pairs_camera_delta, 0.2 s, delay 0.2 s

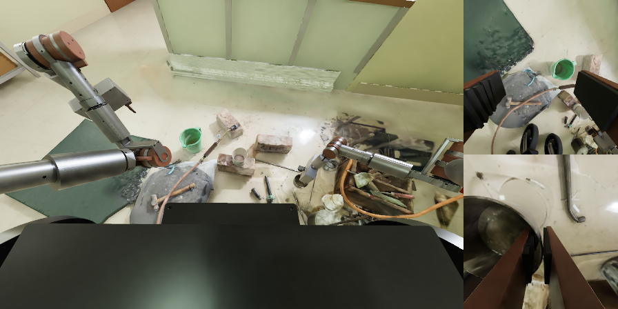R 427 128 901, 0 48 88, 56 -73 40, 8. L -443 -162 616, 0 20 98, 78 -62 12, 72. Base. Camera 930, 1 -48 -88

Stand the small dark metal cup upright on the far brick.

R: position x=+0 y=-9 z=-19 rotation rx=+0.0 ry=-0.1 rz=+0.0 grip=-8 | L: position x=+0 y=+0 z=+0 rotation rx=+0.1 ry=+0.0 rz=+0.0 | base forward=+0 left=+0 turn_left=+0.0
